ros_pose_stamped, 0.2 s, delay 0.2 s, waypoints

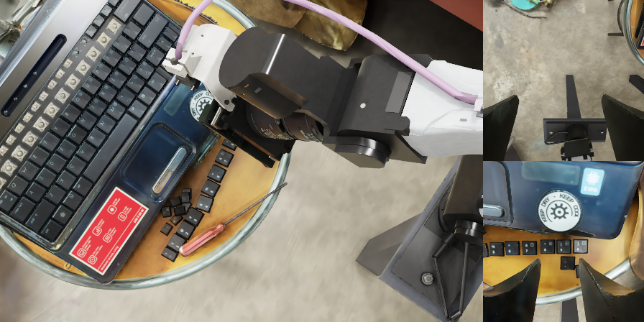R 269 -162 43, 60 12 -79, 18 -98 -1, 40. L 279 279 305, 47 0 -88, 0 -100 0, 87. Camera 150 4 757, 13 -18 -98, -81 -58 0
right_pose: {position: {x: 0.2685, y: -0.1625, z: 0.0426}, orientation: {x: -0.942, y: -0.084, z: -0.323, w: 0.033}}
right_gripper: {position: 0.0395}
left_pose: {position: {x: 0.2786, y: 0.2790, z: 0.3053}, orientation: {x: 0.970, y: 0.001, z: 0.244, w: 0.000}}
left_gripper: {position: 0.0870}

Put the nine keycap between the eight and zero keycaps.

right_pose: {position: {x: 0.2555, y: -0.1548, z: 0.0574}, orientation: {x: -0.952, y: -0.064, z: -0.298, w: 0.026}}
right_gripper: {position: 0.0398}
left_pose: {position: {x: 0.2785, y: 0.2790, z: 0.3054}, orientation: {x: 0.970, y: 0.001, z: 0.244, w: 0.000}}
